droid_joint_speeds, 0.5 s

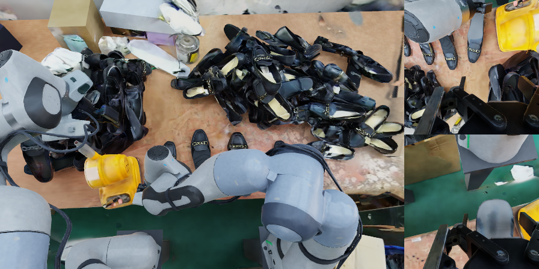R joints 36 24 29 -124 17 145 60, 183 235 71, -33 17 -93, 20 97 11, 88. L joints 4 -29 11 -128 -12 97 15, 384 342 402, 0 -30 -95, 0 95 -30, 88. Camera 51 53 1123, 38 -2 -92, -3 -100 1

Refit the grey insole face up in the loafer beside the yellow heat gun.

[0.03, -0.01, -0.03, 0.01, 0.01, -0.01, 0.00, 0.46, 0.00, 0.00, 0.00, 0.00, 0.00, 0.00, 0.00, 0.00]
